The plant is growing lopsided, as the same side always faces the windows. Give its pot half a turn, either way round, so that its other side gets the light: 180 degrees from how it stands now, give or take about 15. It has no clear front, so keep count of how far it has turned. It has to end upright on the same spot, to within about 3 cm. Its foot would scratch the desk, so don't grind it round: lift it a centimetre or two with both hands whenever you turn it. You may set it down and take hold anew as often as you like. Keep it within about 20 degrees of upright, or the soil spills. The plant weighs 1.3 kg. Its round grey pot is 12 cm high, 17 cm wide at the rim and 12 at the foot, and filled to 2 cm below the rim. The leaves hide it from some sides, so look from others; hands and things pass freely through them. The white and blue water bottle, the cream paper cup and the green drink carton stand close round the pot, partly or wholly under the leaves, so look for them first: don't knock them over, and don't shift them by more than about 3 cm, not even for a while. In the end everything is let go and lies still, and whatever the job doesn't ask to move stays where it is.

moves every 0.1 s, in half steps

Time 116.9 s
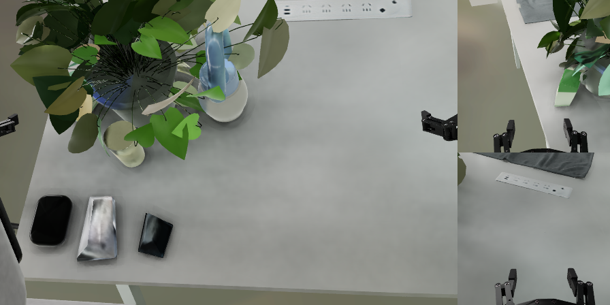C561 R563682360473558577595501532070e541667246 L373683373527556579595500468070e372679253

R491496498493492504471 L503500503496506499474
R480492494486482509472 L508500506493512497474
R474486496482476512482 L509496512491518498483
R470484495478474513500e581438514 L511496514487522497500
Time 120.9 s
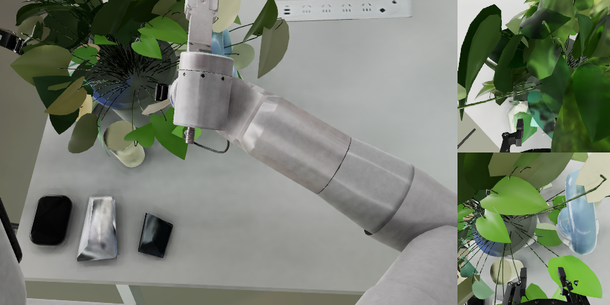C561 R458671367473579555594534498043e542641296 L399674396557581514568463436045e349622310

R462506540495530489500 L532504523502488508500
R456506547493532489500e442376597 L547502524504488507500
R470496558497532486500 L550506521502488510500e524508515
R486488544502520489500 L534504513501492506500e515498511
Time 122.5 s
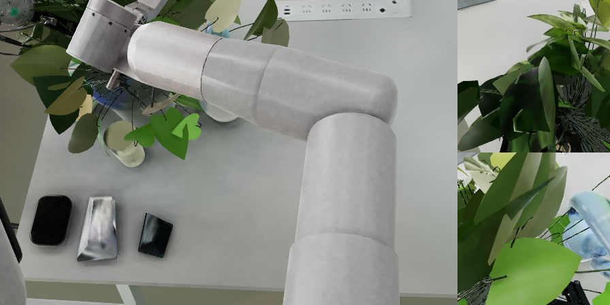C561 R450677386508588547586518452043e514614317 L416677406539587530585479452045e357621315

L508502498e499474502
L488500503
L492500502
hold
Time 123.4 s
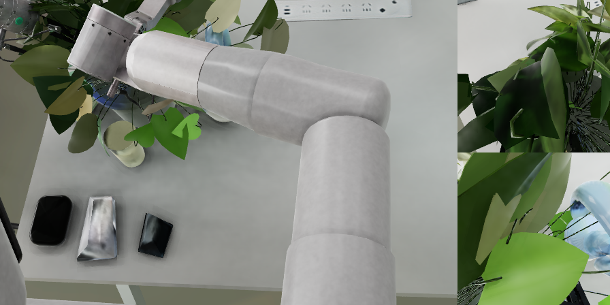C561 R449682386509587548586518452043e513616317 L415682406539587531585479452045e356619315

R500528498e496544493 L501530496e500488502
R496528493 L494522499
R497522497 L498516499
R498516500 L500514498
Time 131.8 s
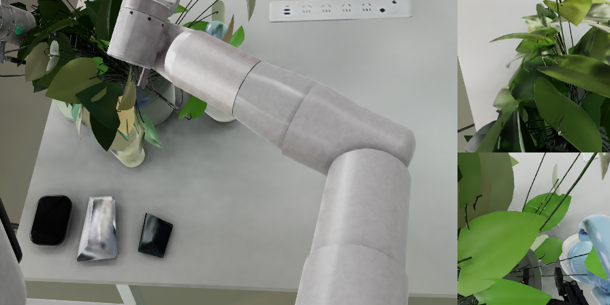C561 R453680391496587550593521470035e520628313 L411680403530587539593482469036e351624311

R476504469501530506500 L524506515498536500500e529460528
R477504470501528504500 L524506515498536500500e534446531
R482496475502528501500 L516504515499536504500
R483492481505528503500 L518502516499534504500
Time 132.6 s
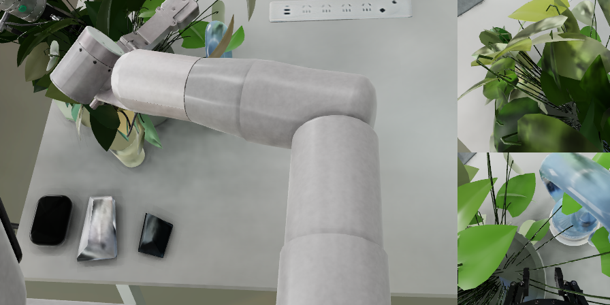C561 R447683382514585550570527434035e510616317 L418682411544587522569483429036e369611321

R491520498500502500500 L509524494498506500500
R491522496 L510528491496506501500
R491518496500500502500 L510526491
R491518496e495524495 L510522491
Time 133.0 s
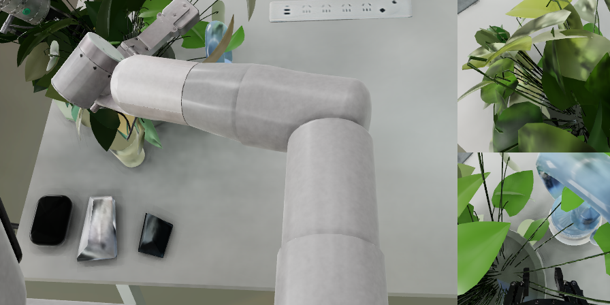C561 R447685382515585551568528433035e509617317 L418685411544587521567483428036e371613322

R491518496e493526496 L508522490
R490520492 L508522490
R491518496 L508522490
R491514498 L510520490
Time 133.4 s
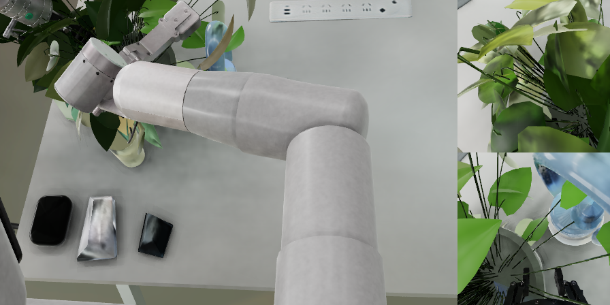C561 R447688382514585550568528432035e509620317 L418687411543588521567484428036e371614322

R491508496 L510514491
R493504496 L510508491
R493504497 L510508491
R493504497 L510508490
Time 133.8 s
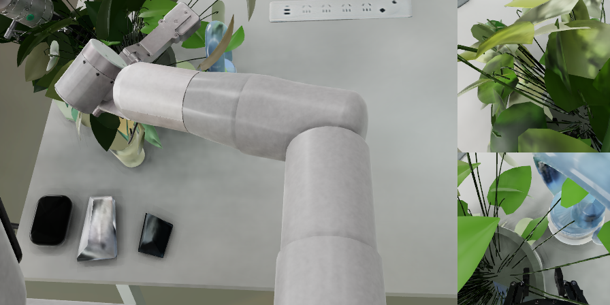C561 R447689382514585550568528433035e508621317 L418688411543588521567484428036e372614322

R493504497 L510508490
R495504497 L508506492
L505504495
L503502497
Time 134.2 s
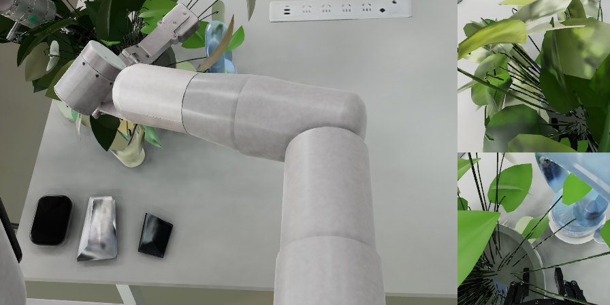C561 R446689382514585550569528433035e508621317 L419689410544588520567483428036e372614322

hold
hold
hold
hold
R500500500500500500465 L498500500500500500464
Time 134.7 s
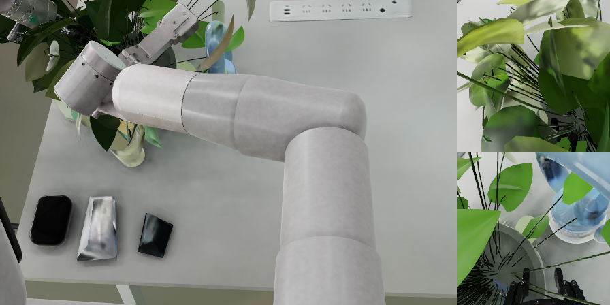C561 R446689382514585550569528433035e508621317 L420689410544588519567483428036e372614322

R500500500500500500465 L500500500500500500464
R500500500498500500478 L500500500500500500477
R504500499498502499485 L497500503500500502486
R504500499500502500485 L497500503500500500486
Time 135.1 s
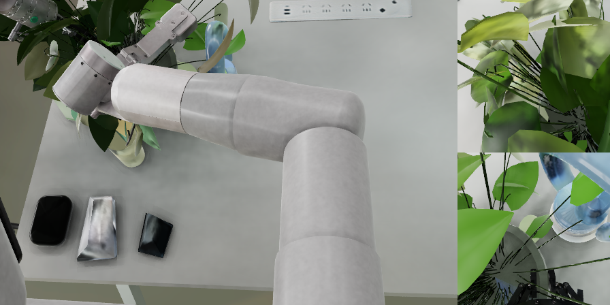C561 R445689382513586550569528433016e508621317 L420689409544588519566482427015e372614322

R504500501500502500485 L496500501500500500486
R504490501 L494492501
R504482501 L494482501
R503472503 L495472503
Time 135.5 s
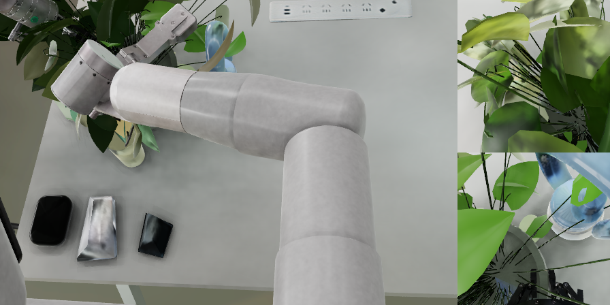C561 R445688381514586549569527433015e508620317 L420688408544588518566481427015e372614322

R502464508 L494464508
R502472510 L494472510
R504484509 L494482508
R504492507 L495490505
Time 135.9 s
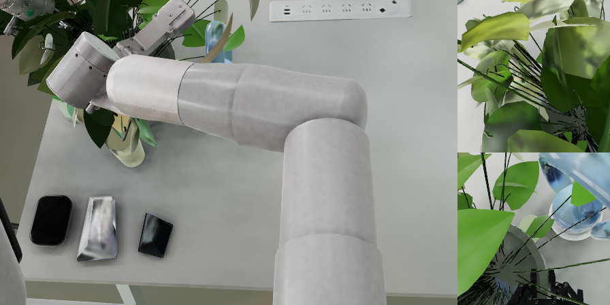C561 R445685381514586549569527433015e508617317 L420685409544588518566482427015e372612322

R504492507 L495492505
R504492507 L496492507
R504492507 L496490507
R504494507 L495492505
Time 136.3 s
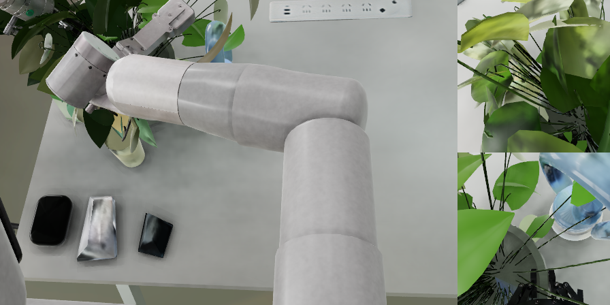C561 R445685381514586549569527433015e508617317 L420685409544588518566482427015e371612322

R503494505 L495494505
R503494505 L495494505
R503496505 L495494505
R503496505 L495496503
R503496505 L495496503
R503496505 L495496503
R503496505 L495496505
R503496505 L495496505
R503496505 L495496503
R503496503 L495496503
R503496503 L495496503
R503496505 L495496503
R507496511502490500490 L489496498502488501490
R512496516502478500490 L484496493502476501490
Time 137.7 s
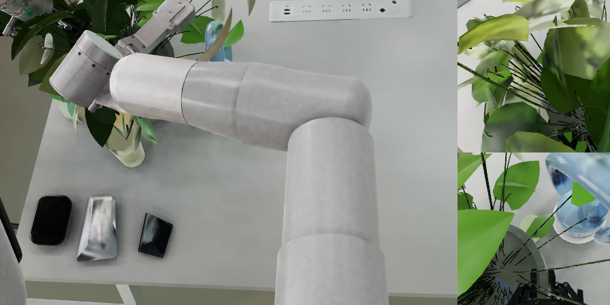C561 R446684382511586551573528437015e510617317 L419684409542588522571483431014e368613321

R515498519500472500490e545528490 L480496486500470498490
R517498521500470500490e546538487 L482498484500468498490
R515504519499468502490 L481500480500466498490
R515504521498468500490 L483500479501466498490
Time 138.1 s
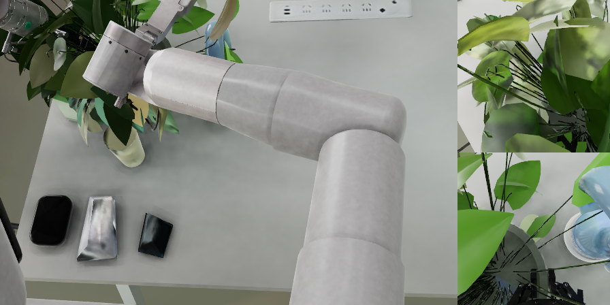C561 R447684386498586552586528457015e518621315 L416684405536588531585483451014e357618316

R514500524500468500490 L485498479501466498490
R514496525500468500490e530524487 L487496480501466498490e466510477
R515496527500468500490e524530486 L489496480501466498490e469498481
R508502527499470502490 L485496479500468502490
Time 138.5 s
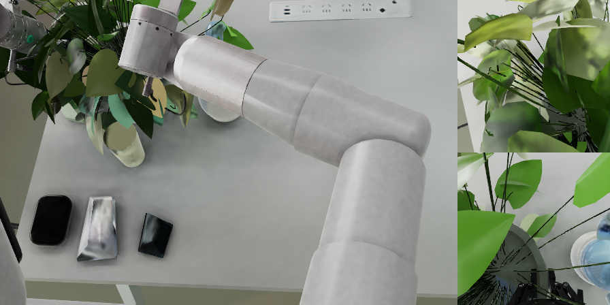C561 R448684391485586549594528481015e524624313 L413684401527588539595482474014e351622311

R508502527500470502490 L489498478500466502490
R511496530502470500490 L493496477502466500490
R511498528501472498490e499512496 L495498479502470500490
R508500527501476498490e493518497 L496502482502474500490
